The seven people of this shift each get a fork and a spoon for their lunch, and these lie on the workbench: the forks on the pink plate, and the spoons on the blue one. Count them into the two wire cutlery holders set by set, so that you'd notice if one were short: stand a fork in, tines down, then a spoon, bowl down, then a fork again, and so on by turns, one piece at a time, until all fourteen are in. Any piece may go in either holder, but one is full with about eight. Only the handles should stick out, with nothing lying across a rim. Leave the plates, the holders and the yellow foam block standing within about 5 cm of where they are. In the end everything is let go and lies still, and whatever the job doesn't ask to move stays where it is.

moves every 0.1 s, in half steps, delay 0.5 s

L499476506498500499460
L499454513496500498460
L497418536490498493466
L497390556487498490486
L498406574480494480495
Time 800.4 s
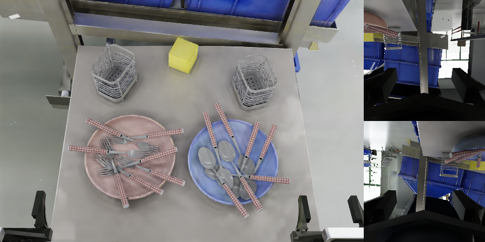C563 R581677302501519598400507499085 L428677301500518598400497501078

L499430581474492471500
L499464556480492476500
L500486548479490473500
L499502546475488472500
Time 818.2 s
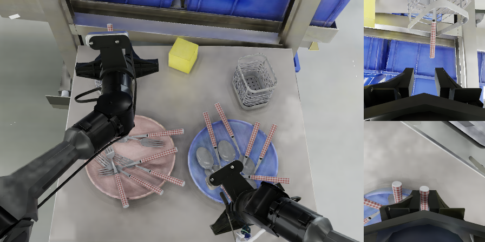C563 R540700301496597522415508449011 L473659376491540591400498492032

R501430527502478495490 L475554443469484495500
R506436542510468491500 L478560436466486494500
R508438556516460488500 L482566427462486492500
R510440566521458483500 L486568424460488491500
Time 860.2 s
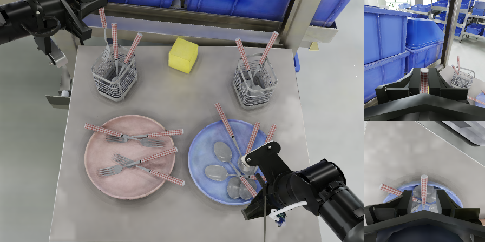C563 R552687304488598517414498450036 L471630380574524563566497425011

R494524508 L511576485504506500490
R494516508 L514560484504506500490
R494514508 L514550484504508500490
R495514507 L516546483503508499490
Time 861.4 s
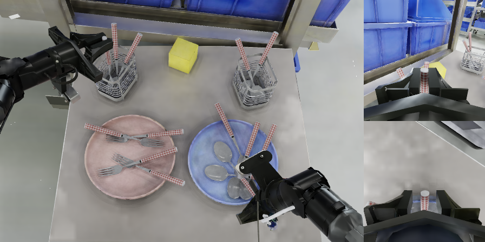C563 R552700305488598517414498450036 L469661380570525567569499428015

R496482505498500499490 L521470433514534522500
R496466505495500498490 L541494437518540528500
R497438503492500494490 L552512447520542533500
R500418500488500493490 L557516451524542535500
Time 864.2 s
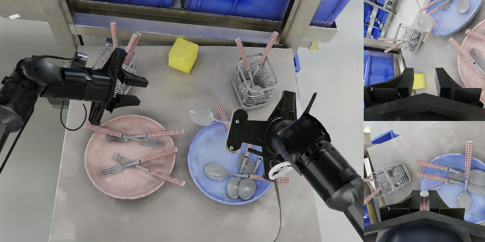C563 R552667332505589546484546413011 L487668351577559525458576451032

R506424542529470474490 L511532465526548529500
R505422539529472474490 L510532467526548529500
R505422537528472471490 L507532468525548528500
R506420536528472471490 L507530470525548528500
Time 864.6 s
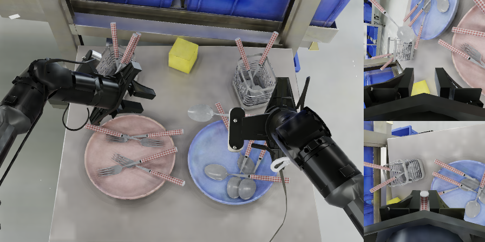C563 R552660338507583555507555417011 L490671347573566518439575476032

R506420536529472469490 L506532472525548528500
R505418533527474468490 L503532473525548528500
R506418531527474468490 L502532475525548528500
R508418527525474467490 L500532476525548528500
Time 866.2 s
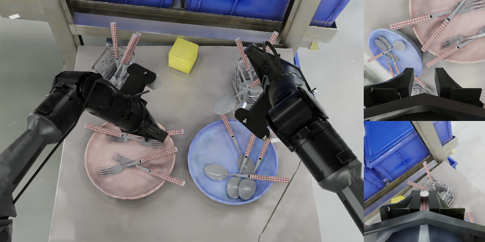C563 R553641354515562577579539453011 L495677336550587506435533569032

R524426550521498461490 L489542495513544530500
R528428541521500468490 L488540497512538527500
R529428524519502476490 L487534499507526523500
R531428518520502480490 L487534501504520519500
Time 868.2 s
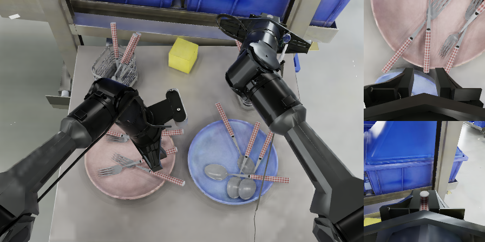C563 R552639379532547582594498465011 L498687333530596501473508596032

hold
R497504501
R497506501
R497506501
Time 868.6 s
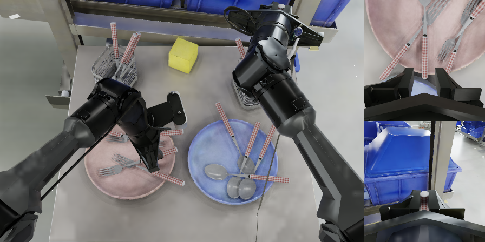C563 R555630378534540585593499463011 L496689333525597500476506597032

R497506501
R497504501
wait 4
R497532501
R497562501
R496582500
R494582499
R493578497
R494576493
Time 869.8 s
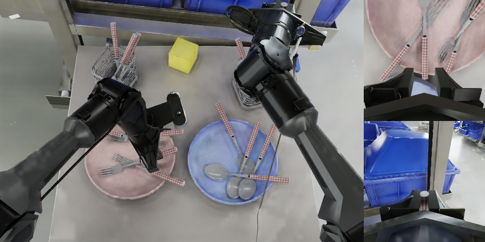C563 R556631378535540585593497463011 L496689333525597500477506597032

R497576492
R499560493
R502552495
R505550493
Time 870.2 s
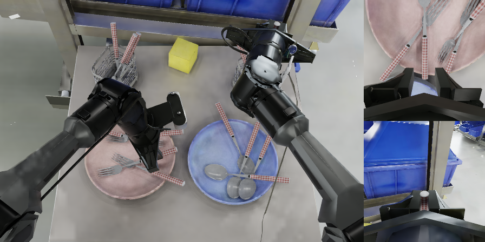C563 R555648377534540585593497464011 L496689333525597500477506597032

R509540495499508497490
R509528495499508497490
R511514496499508497522
R513510495499508497522
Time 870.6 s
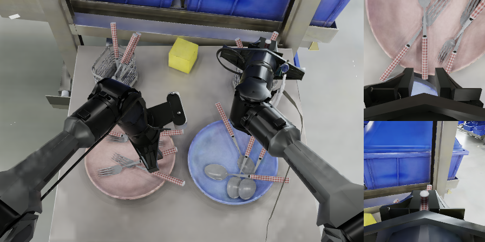C563 R554658376531539587594500466011 L496689333525597500477506597032

R508494477499508497517
R501482459497508497500
R504462441498512505500
R514450430499518513500
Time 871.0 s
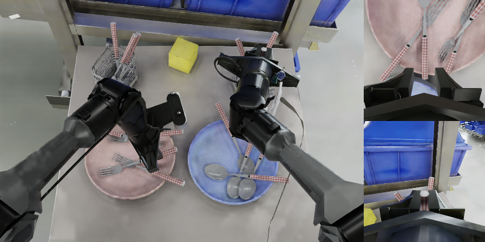C563 R553661376530539587594500467015 L496689333525597500477506597032

R533466436497524527500
R548488447495526535500
R552508457496526540500
R551516464496528544500
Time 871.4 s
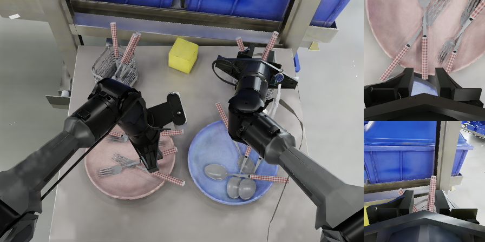C563 R550657371528539588595503468032 L496689333525597500477506597032

R545518467495526546500
R540518469497526547500
R534520472499524548500
R532522473498524549500
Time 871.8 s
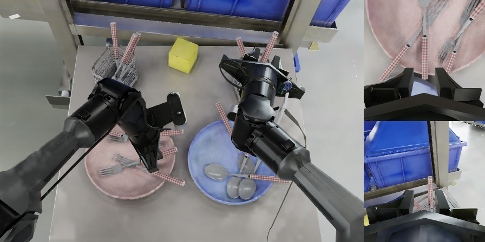C563 R553652364528543586590518461032 L496689333525597500477506597032

R529522474498524549500
R526522472498522549500
R521522472500522550500
R518522473500522550500
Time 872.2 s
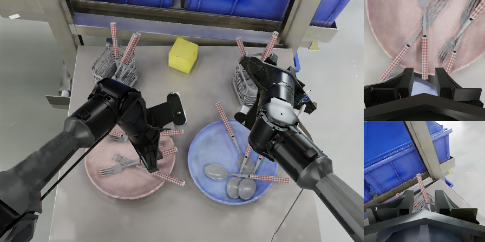C563 R559652360527549583578539452032 L496689333525597500477506597032

R515520476499522552500
R512520477501522553500
R510520478501522553500
R508518477501522553500
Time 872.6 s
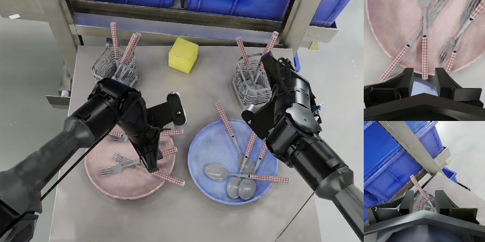C563 R563652355523553581561557445032 L496689333525597500477506597032

R505518478501520553500
R503516479502520555500
R499516482504520556500
R497514483504520556500
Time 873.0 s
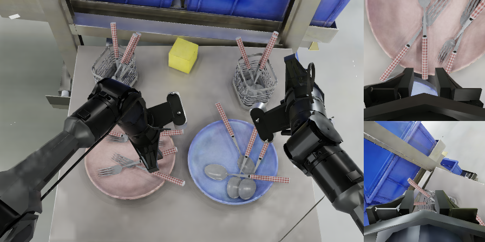C563 R567651351519556581538572442032 L496689333525597500477506597032

R494514484504520556500
R494512484504518556500
R493510486505518557500
R492508488507518558500
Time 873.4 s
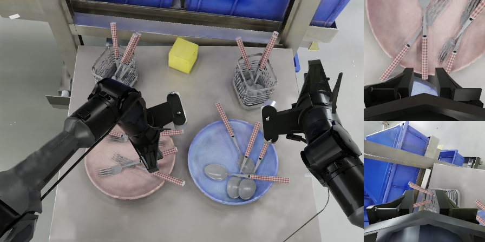C563 R570650346514556581509581442032 L496689333525597500477506597032

R490506489506518560500
R489504491506518560500
R488502493508518561500
R485502494508518561500
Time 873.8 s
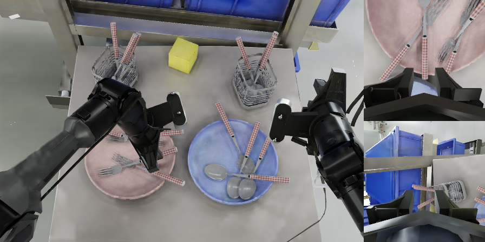C563 R572649343510556583487583446032 L496689333525597500477506597032

R487500494510518561500
R487498494510518561500
R486496496512516562500
R486494498513516560500
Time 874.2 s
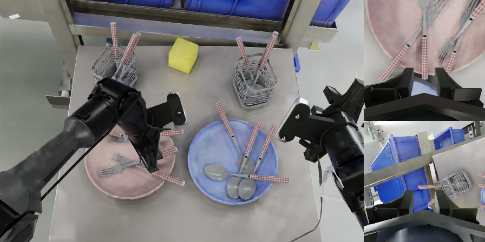C563 R574647338506552585458578454032 L496689333525597500477506597032

R487492499513516560500
R487490499514516563500
R489488500514516563500
R488488501516516564500
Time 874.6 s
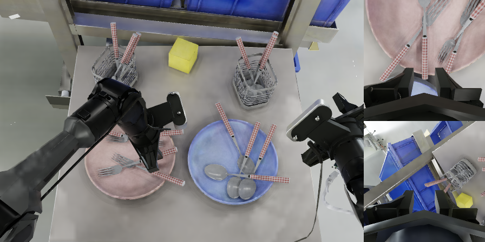C563 R575645334503548588435568465032 L496689333525597500477506597032

R490486502516514562500
R490484502518514563500
R492482503518514563500
R492480503519514565500
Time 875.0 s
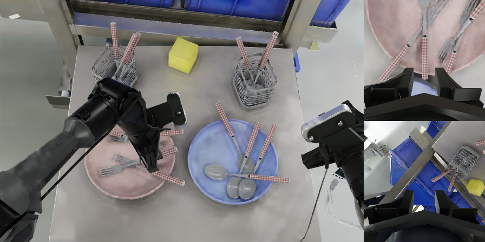C563 R577642331502543590420554475032 L496689333525597500477506597032

R496478505520514564500
R497478503520514564500
R495482511516510549500
R492486518511504535500
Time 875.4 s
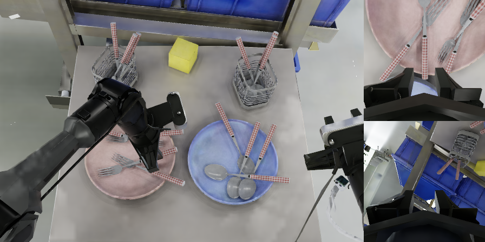C563 R578640328501536593407534487032 L496689333525597500477506597032

R489490524507502525500
R489492526507500518500
R489494526505498518500
R489494526506498516500
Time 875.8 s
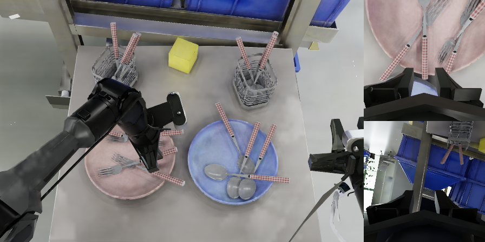C563 R580637324501529596401512498032 L496689333525597500477506597032

R487494520505498513500
R493496516502500510500
R495500511501500507500
R498498505
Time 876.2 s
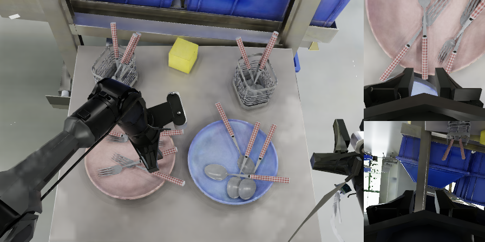C563 R580636324502527596400507500032 L496689333525597500477506597032

R498496504
hold
hold
hold
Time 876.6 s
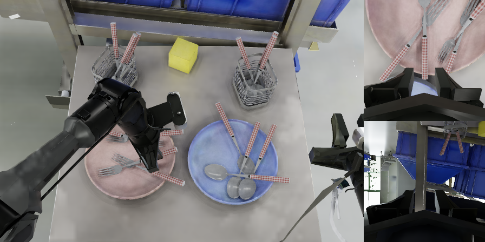C563 R579636326500525597400502499032 L496689333525597500477506597032

hold
R501510503493502510500 L503522499495500502500
R502522505487506520500 L505542498491502505500
R502532505481508529500 L507552499490502507500
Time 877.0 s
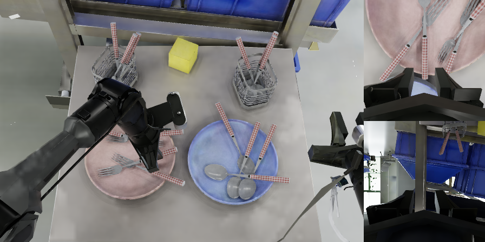C563 R579636327500525597400501499032 L496689333525597500477506597032

R505540502477512532500 L507552499491502505500
R506544501476514533500 L507542499495502502500
R506544501476516535500 L504534500
R504544500476516533500 L503528497497500501500
R505542498476516533500 L502526495
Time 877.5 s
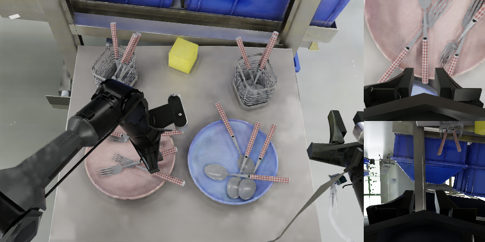C563 R578637328498528596400495500032 L496694332522597496477509597032

R504542495476516533500 L503522493
R502542495476516533500 L501520492
R501542492475516533500 L501514494
R501542492475518533500 L499510493
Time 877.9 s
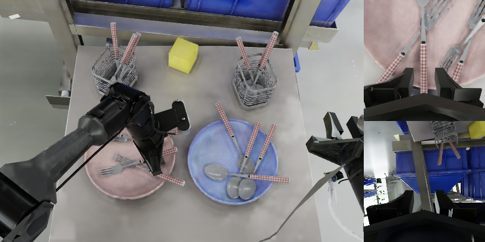C563 R579643329499539592403478508032 L497700333521598495478510597032

R500540489475518531500 L499508493497500501468
R500542489475518531500 L499506493497500501468
R499538487475520531500 L499506493497500501482
R498540486475520533500 L499504493497500501491
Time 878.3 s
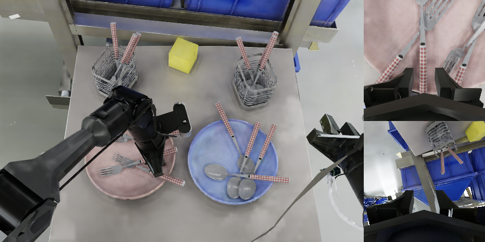C563 R579649330499549587409463519032 L498702333521598494478510597032

R497540483473520532500 L499480493498500495491
R497540483474520530500 L501454494501500487491
R496538481474518528500 L500428500505498478491
R496534481475518526500 L498406510511494474491
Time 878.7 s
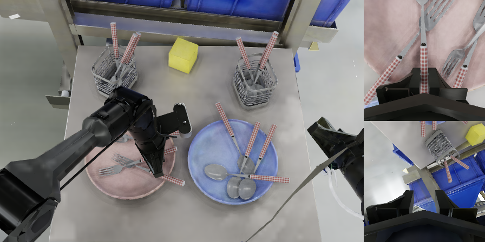C563 R579654330498558581418452532032 L498703333521598494478510597010

R496528481478514521500 L496416509511492476491
R496530479477516523500 L494426528518482479491
R495534476474518524500 L495430546524474480491
R492536474473520527500 L494428563530466481491
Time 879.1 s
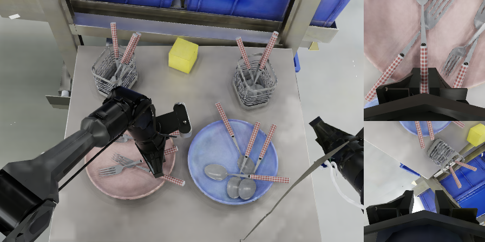C563 R579660329496567574432444547032 L498697333527596496479510597010

R491536472470522528500 L492426573533460480491
R489536471470522528500 L488424578536458479491
R490536469468522527500 L485422579536458479491
R489536467468522527500 L480418581537458477491
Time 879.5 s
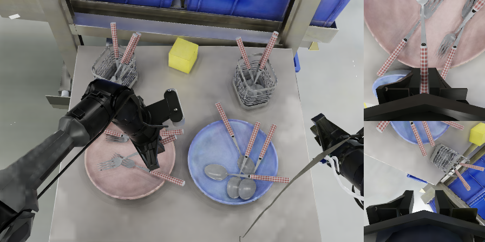C563 R578663329494572569441442556032 L497687336535594505474505596010

R487534466468522527500 L476412579539460476491
R490526469476516520500 L481430562532470481491
R489524467474516519500 L477426562533472480491
R487524466471516520500 L473418565536470479491
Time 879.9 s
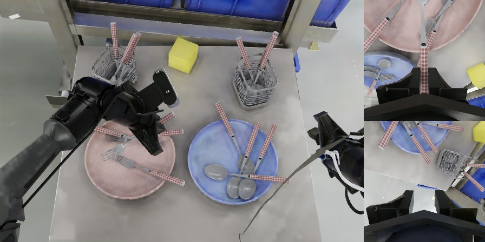C563 R577667328492579561456442569032 L496678345540588526456494590010

R489524467474514519500 L476426559532476481491
R488524464472514518500 L469416561536474479491
R487524461471516520500 L463408564538472478491
R487522461472514518500 L469416556538476479491
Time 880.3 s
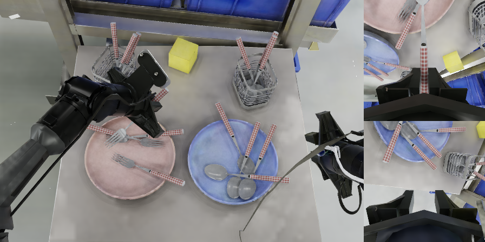C563 R577670326489583555470445578032 L494670352542580543441488580010

R485522460471514520500 L463408558540476478491
R483522460469516521500 L457402558543476477491
R483520460472514518500 L461408553539480480491
R482522457470516519500 L456402555543478477491
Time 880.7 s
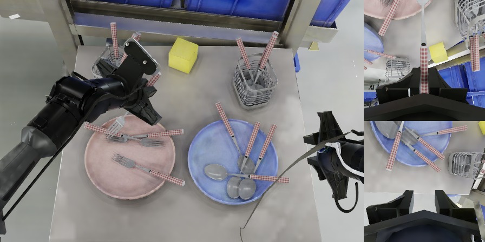C563 R576672325487586549481449584032 L489663358541572556431485570010

R481524454467516520500 L448398558546476475491
R482522457470512519500 L458408549543480477491
R480524456468514519500 L456404550545480476491
R478524455467514520500 L456406550546482475491
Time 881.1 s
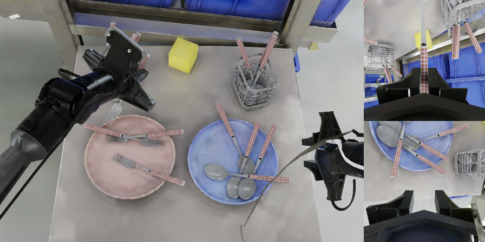C563 R575674324484589543493455589032 L484656364540561569422483560010

R479522454468512519500 L463410545543486477491
R477526453468510519500 L466412542544488476491
R476530455469508517500 L468416538544490476491
R476530455469508517500 L471422535542492475491
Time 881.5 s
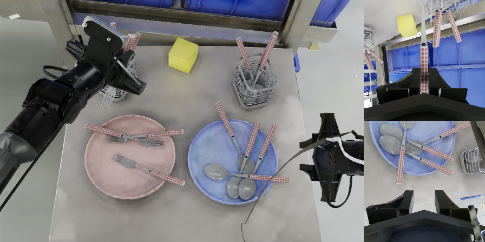C563 R574677323481591536505464593032 L477649370536547581413485548010

R477528453471508516500 L475426531538494478491
R477528453472504514500 L482432527536498479491
R478528451475500513500 L487440525535502480491
R479530454475500511500 L491444520533504480491
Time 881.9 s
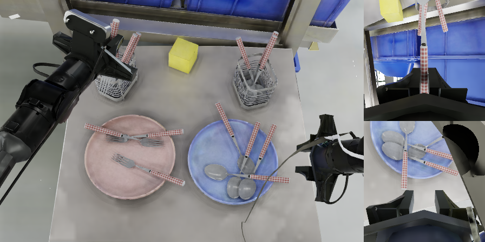C563 R573680322478593531513471595032 L472645375534535587409487540010

R479528454477498512500 L495444517532506481491
R478526455478498510500 L495444515532506481491
R478522455480498511500 L499444513529506484491
R480516456481498509500 L503444508527506488491
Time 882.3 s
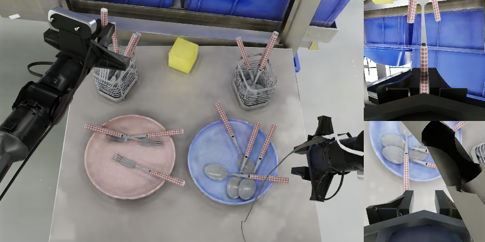C563 R572683322476593527518477596032 L468642379532524591407493535010

R481510454482496507500 L505446502523506493491
R483508455482496507500 L506446501522506494491
R483508455483496508500 L504446500522506494491
R483508455483498508500 L504446500522506494491
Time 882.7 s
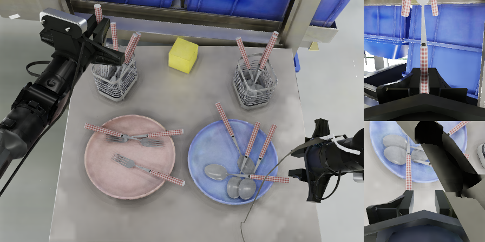C563 R571686322475594525519480596032 L466642381534516593406499534010

R484506458483498508500 L504452500519506496491
R487502466487496505500 L504460500515504496491
R492498474491496505500 L504470500510502498491
R494498484495498502500 L503480499507500499491
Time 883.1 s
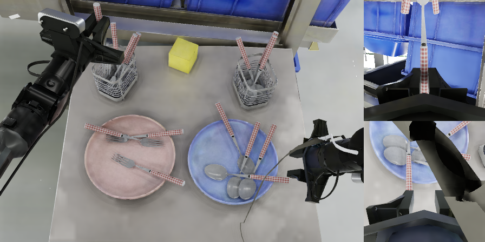C563 R571687322475594524519480596032 L466642382534514593406500535010

R497500492 L500488500
L500494500
hold
hold
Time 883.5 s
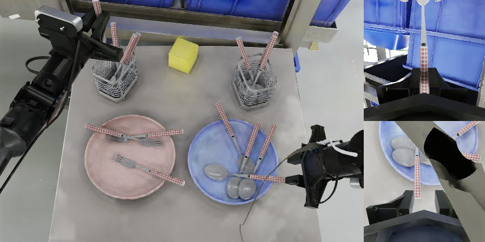C563 R569688318473594519519486597032 L467637382537507593407499537010

hold
hold
R497520501 L501528498
R494542504 L503558499
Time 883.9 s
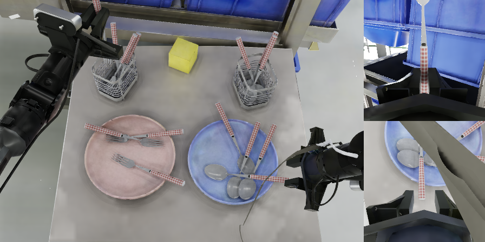C563 R569687317472594518518487597032 L466636382537506593407498537010

R493548506 L503584499
R494544513 L501604498
R496538514 L501608498
R497534512 L500604496
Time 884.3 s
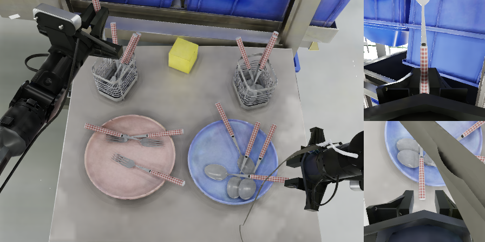C563 R569689316472595517519488598032 L466636382536504593407498537010

R498532510 L500602496
R498524510 L498582495
R498522510 L498570495
R499522508 L498562495
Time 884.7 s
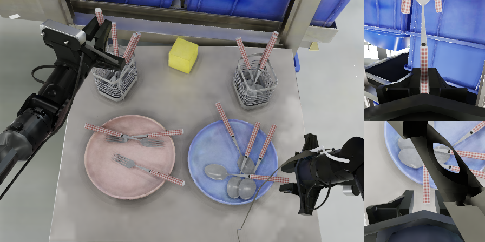C563 R567694316472595516519489598032 L467649381537505593407498537010

R499522506 L497548497
R501520507 L497536497
R501514507 L495524496497498501523
R501508507 L495518496497498501523
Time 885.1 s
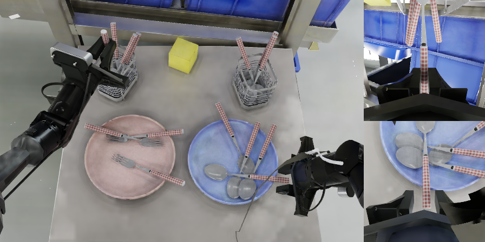C563 R567698316472595516519489598032 L467661381537505593407498537010

R501506507500498500468 L491508481497500501518
R501506507500498500468 L488498464
R501506507500498500483 L488480449494502504500
R502504505503500499490 L489464441492502508500
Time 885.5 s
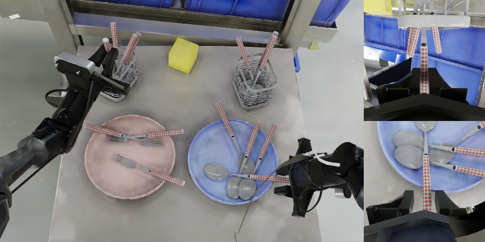C563 R567701316472594516519489598032 L467666381537504593407498537015

R502478505501500494490 L509486454487506520500
R503454503499498488490 L532518468480510530500
R502428505500496480490 L546544481478512536500
R502410505502494475490 L548546486478512536500
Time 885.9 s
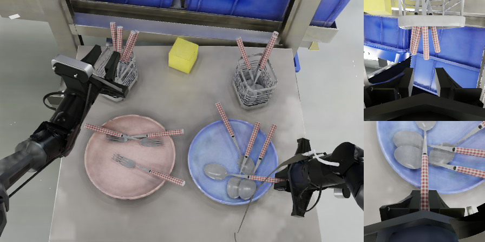C563 R566701317471594516518489598011 L465662376536504593407498536032

R504416506502494475490 L538536488484510530500
R504420521512488479490 L538536488484512530500
R502422536521480483490 L541538487484512532500
R503440532521482487490 L531532490484510526500
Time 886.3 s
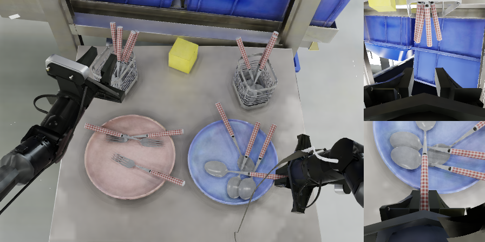C563 R566695319477596516516488598011 L469661371538515591409489540032

R501438538526478490490 L533536484483512528500
R501432542530472487490 L537542481482514531500
R497420551537466486490 L544546474481518538500
R497414556540464485490 L548548471480520539500
